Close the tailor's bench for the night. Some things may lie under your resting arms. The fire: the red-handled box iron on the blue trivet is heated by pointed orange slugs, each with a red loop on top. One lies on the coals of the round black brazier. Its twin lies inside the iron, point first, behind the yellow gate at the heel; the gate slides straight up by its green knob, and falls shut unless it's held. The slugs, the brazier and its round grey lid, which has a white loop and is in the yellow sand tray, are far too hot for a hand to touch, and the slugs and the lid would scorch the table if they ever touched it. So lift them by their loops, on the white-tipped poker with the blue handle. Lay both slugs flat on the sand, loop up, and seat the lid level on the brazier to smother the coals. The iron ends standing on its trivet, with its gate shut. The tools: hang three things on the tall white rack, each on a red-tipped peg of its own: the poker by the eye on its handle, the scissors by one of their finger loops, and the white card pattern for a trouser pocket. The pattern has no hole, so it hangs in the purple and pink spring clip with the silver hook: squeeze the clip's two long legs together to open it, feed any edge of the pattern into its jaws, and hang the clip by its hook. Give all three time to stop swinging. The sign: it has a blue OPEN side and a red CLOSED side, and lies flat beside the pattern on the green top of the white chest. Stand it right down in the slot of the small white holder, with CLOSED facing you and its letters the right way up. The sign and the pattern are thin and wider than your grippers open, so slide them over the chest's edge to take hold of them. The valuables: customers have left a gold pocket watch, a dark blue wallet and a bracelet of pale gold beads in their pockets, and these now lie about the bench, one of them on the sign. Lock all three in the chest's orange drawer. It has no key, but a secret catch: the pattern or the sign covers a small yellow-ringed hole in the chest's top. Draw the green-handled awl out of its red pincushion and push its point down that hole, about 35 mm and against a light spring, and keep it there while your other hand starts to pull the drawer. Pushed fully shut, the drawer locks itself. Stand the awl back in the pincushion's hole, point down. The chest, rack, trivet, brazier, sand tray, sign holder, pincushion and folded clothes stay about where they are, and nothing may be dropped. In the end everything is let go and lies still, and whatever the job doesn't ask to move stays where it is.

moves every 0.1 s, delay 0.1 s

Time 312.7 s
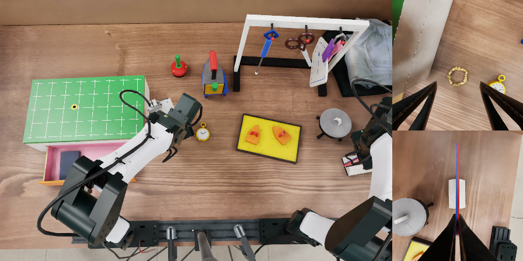C571 R624696298542591500516493402005 L481712323487594533593500536075

R498506499
R498505499
R498504499
R499503499
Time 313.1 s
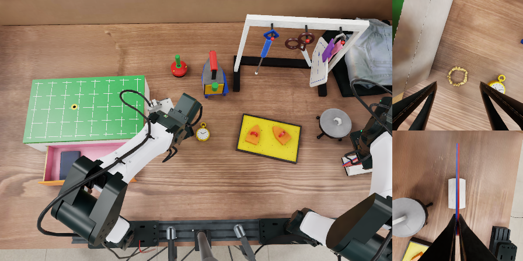C571 R624697298541591499517492402005 L481712323487594533593500536075

R499502499
R499502499
R499502499
R499502499
R499502499
R499502499
R499502499
R499502499
R499502499
R499502499
R499502499
R499501499
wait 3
R500500499500501500514 L499511501
R501499499500501500507 L499522502
R501499499500501500507 L497530499499499501500
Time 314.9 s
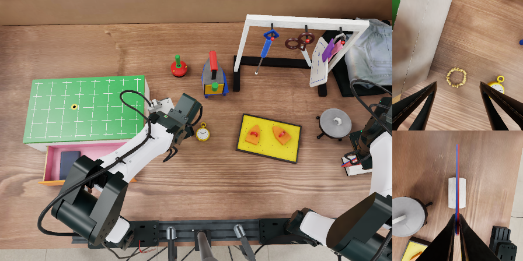C571 R624698298540591499517492402010 L481714323488593534593499536075

R502499499 L496530497
L497523498499499501495
L498517499499499501495
R501499500500500499516 L498509500
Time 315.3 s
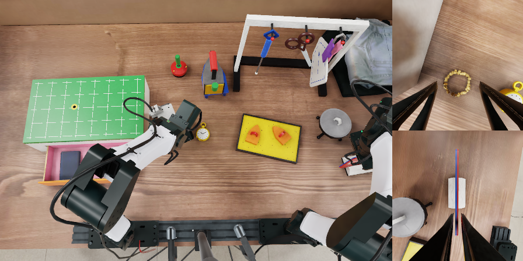C571 R624698298540592499517492402014 L480723323487594533593500537072

R501499500500500499516 L499504500
R501499500500500500508
hold
hold
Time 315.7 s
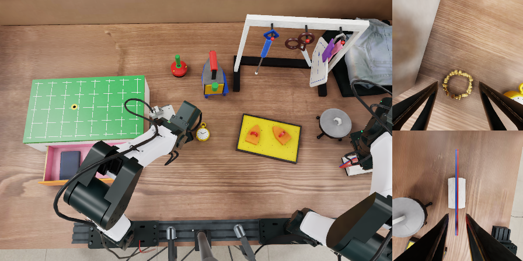C571 R624698298540592499516492402030 L480724323487594532593501537071

hold
R495490501
R490481502
R487466504501498499500
R488453509505497496500
R492457509507498495500
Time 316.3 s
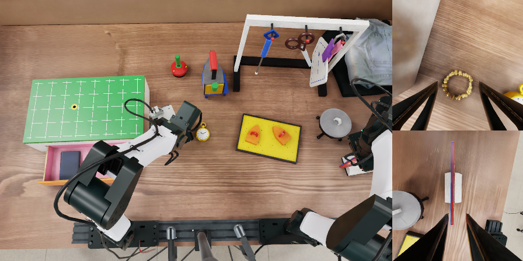C571 R621696296537593495518487402030 L480725323487594532593501537071

R489464506508492495500
R483470502507486496500
R479474500506480496500
R476480499505476497500
